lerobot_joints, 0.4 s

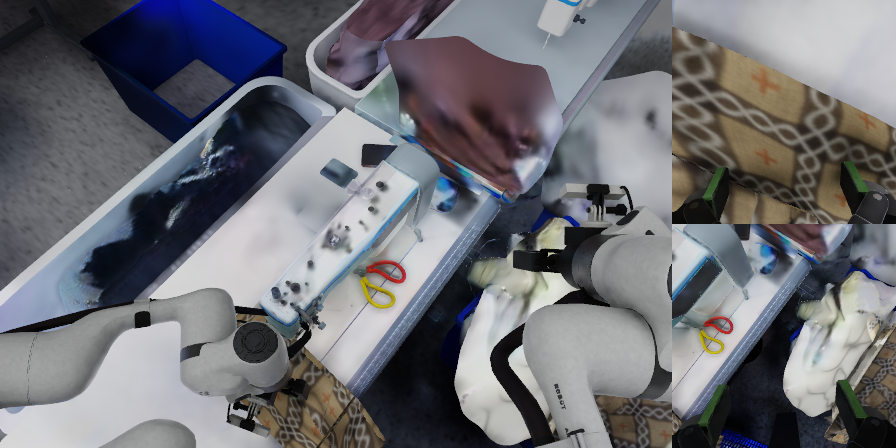R joints -4 -63 -8 -160 -2 127 -5, 351 -343 409, 51 1 -86, -3 -100 -2, 86. L joints -96 -75 102 -168 98 106 116, 238 139 21, 0 1 -100, 32 95 1, 86. Camera -1 13 1161, 49 -1 -87, -3 -100 0
{"right_j1.pos": -4.0, "right_j2.pos": -63.5, "right_j3.pos": -7.7, "right_j4.pos": -160.4, "right_j5.pos": -2.4, "right_j6.pos": 127.3, "right_j7.pos": -4.7, "right_grip.pos": 100, "left_j1.pos": -96.5, "left_j2.pos": -75.3, "left_j3.pos": 101.8, "left_j4.pos": -168.4, "left_j5.pos": 98.3, "left_j6.pos": 106.4, "left_j7.pos": 116.1, "left_grip.pos": 100}

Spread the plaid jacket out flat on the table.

{"right_j1.pos": -4.0, "right_j2.pos": -63.5, "right_j3.pos": -7.7, "right_j4.pos": -160.4, "right_j5.pos": -2.4, "right_j6.pos": 127.3, "right_j7.pos": -4.7, "right_grip.pos": 100, "left_j1.pos": -98.3, "left_j2.pos": -73.3, "left_j3.pos": 104.4, "left_j4.pos": -168.1, "left_j5.pos": 100.7, "left_j6.pos": 109.4, "left_j7.pos": 113.5, "left_grip.pos": 100}
